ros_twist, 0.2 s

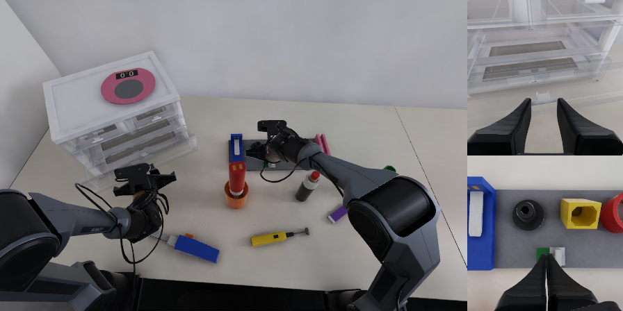R 405 -96 76, 42 3 -91, 8 -100 0, 0. L 311 276 106, 83 34 -44, 37 -93 -1, 29. Camera 3 -2 709, 53 3 -85, 7 -100 1

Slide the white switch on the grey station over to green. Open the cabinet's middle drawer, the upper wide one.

right_twist: {linear: {x: 0.000, y: 0.000, z: 0.000}, angular: {x: 0.00, y: 0.00, z: 0.00}}
right_gripper: {position: 0.000}
left_twist: {linear: {x: -0.065, y: -0.041, z: 0.000}, angular: {x: 0.00, y: 0.00, z: 0.00}}
left_gripper: {position: 0.000}
